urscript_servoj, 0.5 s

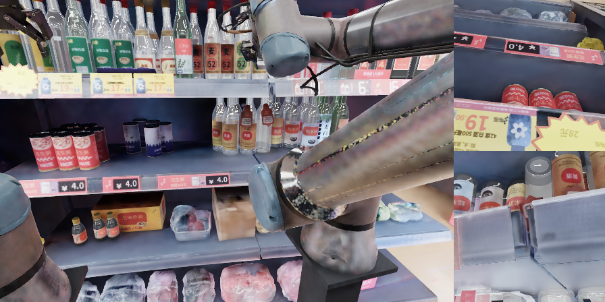R joints 96 -138 142 -154 -118 16, 325 -259 52, 81 -39 -44, 44 90 1, 59. L joints 73 -126 112 -101 -81 -15, 372 367 66, 45 2 -89, -2 100 2, 88. Camera -330 35 30, 91 -24 -33, -25 -97 0
servoj([1.6743, -2.4172, 2.4820, -2.6845, -2.0558, 0.2809]) # right
rq_move(84) # right
servoj([1.2727, -2.1913, 1.9582, -1.7691, -1.4177, -0.2649]) # left
rq_move(0) # left

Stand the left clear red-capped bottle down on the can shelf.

servoj([1.0934, -2.4116, 2.4093, -2.6913, -1.6406, 0.0460]) # right
